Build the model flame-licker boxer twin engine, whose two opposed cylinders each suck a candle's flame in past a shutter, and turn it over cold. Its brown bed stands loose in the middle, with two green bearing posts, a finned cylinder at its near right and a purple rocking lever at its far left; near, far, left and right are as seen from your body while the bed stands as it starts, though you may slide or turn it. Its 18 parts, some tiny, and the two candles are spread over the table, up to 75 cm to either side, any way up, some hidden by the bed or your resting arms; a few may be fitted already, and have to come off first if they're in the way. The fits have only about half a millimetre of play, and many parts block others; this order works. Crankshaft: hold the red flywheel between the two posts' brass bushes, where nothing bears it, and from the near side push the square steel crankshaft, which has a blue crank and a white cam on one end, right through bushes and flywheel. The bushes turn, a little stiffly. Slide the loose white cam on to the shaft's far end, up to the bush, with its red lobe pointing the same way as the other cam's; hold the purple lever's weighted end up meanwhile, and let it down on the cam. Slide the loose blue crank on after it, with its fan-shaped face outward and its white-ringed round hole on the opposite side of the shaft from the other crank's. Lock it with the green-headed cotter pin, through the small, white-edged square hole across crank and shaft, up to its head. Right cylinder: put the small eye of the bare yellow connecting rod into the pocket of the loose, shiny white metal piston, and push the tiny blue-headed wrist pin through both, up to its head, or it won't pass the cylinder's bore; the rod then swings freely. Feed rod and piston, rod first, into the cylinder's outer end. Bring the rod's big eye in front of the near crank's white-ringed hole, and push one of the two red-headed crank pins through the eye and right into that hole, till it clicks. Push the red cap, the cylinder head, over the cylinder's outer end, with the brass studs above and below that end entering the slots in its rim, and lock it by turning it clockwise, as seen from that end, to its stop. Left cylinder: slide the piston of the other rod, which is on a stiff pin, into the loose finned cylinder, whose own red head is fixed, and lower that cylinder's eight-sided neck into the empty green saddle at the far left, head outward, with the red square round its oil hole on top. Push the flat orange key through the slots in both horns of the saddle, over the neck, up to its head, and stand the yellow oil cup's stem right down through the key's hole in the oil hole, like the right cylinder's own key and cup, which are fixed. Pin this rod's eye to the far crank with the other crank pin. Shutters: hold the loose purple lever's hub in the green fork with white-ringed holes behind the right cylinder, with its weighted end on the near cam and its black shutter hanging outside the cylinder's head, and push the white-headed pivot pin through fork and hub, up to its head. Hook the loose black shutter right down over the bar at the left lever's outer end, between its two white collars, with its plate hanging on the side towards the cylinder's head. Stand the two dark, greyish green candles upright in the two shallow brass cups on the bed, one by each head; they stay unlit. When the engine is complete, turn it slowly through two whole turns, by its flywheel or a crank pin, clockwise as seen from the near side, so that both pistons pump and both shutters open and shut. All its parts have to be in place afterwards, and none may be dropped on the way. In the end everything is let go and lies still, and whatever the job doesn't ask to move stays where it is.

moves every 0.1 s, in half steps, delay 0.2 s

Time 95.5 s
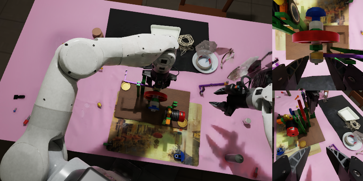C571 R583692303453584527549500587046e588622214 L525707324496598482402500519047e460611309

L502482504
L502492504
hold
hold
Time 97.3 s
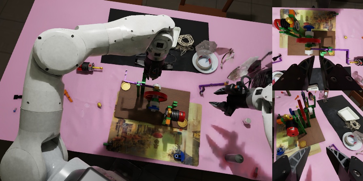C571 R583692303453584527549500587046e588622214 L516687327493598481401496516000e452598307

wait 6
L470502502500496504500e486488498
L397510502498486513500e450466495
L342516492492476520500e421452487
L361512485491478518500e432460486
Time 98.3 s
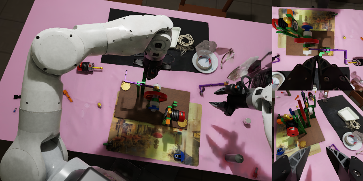C571 R583692303453584527549500587046e588622214 L511688327491598481401493514000e450597306

L435504489495490507500e469480492
L485500497
hold
hold
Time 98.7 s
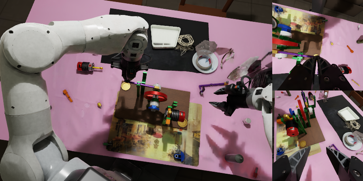C571 R583692303453584527549500587046e588622214 L490690325485596475401485503000e440591305

hold
hold
R500500500500500500460
R500500500500500500460
R500500500500500500469
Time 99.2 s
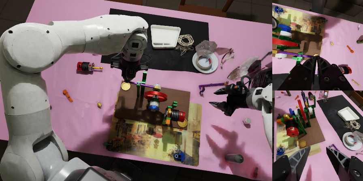C571 R583692303453584527549500587031e588622214 L490690325485596475401485503000e440591305

R500500500500500500489
hold
hold
hold
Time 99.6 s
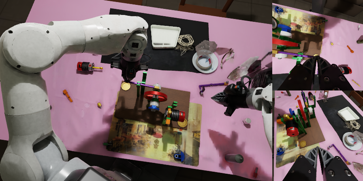C571 R583692303453584527549500587000e587622215 L490690325485596475401485503000e440591305

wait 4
R496502505497502504500e497502508
R477510517491508509500e491502525
R451522531482516514500e481504546
R425532546475522517500e471506565
R407536556472526519500e459510580
R392540557466528518500e447514589
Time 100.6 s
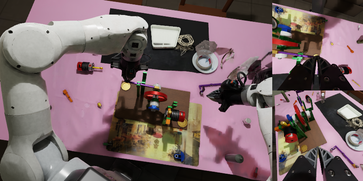C571 R575695309447582524558514580000e584623222 L490690325485596475401485503000e440591305

R380538556462528518500e435516591
R374534553464526517500e428518590
R374528548464522514500e423520581
R378520539467518510500e424520570
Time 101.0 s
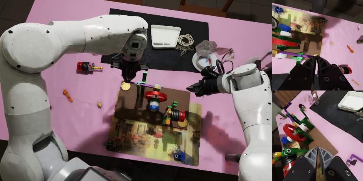C571 R557702318441579517570539560000e575625236 L490690325485596475401485503000e440591305

R388514532473514509500e431516554
R412510521481508508500e446512540
R447506512490504503500e466508522
R476502506e487502509
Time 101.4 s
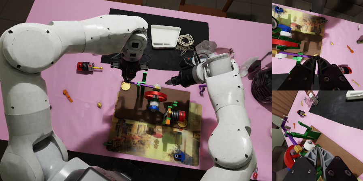C571 R535705326436577508573556540000e562628248 L490690325485596475401485503000e440591305

R496500500
hold
hold
R504498503
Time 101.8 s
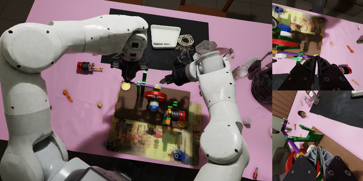C571 R530706326436577506573558538000e558629251 L490690325485596475401485503000e440591305

R504498503
hold
hold
hold
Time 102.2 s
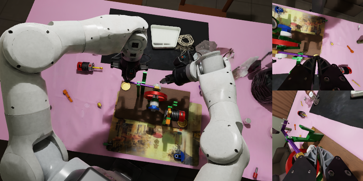C571 R530705327436577507573557537000e558629251 L490690325485596475401485503000e440591305

L500502500
L499506498
L499508498
L497508499
L498508501e512494496
L498508501e513492495
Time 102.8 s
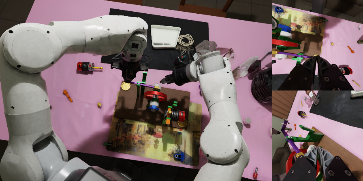C571 R530705327436577507573557537000e558629251 L490691325485596475401486503000e440591305

L498506501
L500506500
L499508498
L497510499
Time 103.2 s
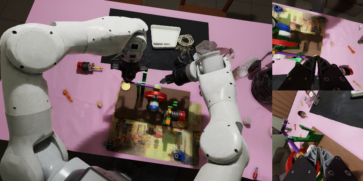C571 R530705327436577507573558537000e558629251 L490692325485596475401486503000e441590304

L497510499
L497508499
L500506500
hold
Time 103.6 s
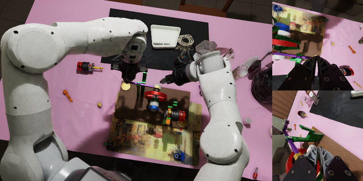C571 R530705327436577507573558537000e558629251 L490693324485596475401486503000e441591304

hold
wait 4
R495502496
R493504490
R496500488
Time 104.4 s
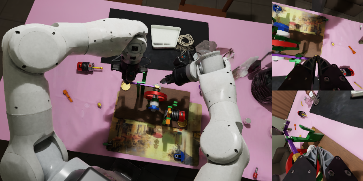C571 R530706326436577507573557537000e559628250 L490694324485596475401485504000e442591305

R502496490
R503494492
R503494492
R503494492 L500500496
